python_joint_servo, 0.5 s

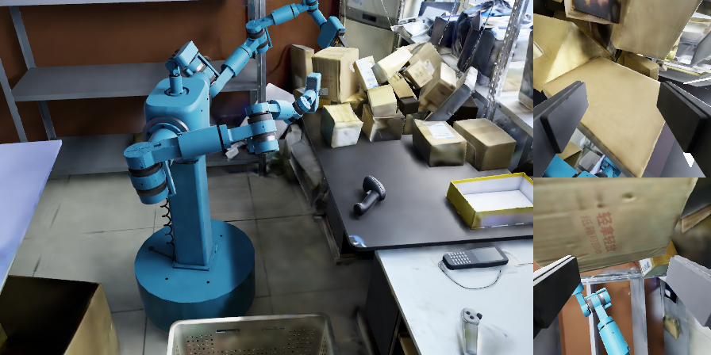R joints 8 107 147 57 69 19 -47, 513 290 197, 15 97 -18, -2 -18 -98, 72. L joints -42 36 33 -41 -166 84 -35, 618 557 259, 49 -76 -41, 39 -23 89, 59. Camera 501 -1558 992, -9 82 -56, 99 11 0
right.servo_j([0.145, 1.873, 2.571, 1.003, 1.211, 0.335, -0.813])
right.gripper.move(0.072)
left.servo_j([-0.729, 0.628, 0.582, -0.722, -2.891, 1.472, -0.617])
left.gripper.move(0.059)

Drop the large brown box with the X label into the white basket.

right.servo_j([0.126, 1.915, 2.592, 0.953, 1.260, 0.291, -0.859])
left.servo_j([-0.743, 0.588, 0.583, -0.897, -2.867, 1.340, -0.650])
left.gripper.move(0.058)
